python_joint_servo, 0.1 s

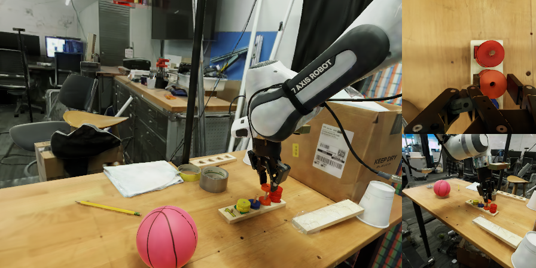R joints -2 12 -4 -120 -22 132 -81, 568 -115 74, -1 -31 -95, -100 0 1, 35. Camera 143 413 406, 80 -52 -30, -52 -85 10
arm.servo_j([-0.029, 0.217, -0.074, -2.099, -0.392, 2.299, -1.414])
arm.gripper.move(0.035)

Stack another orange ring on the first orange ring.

arm.servo_j([-0.028, 0.214, -0.075, -2.108, -0.397, 2.308, -1.407])
arm.gripper.move(0.025)
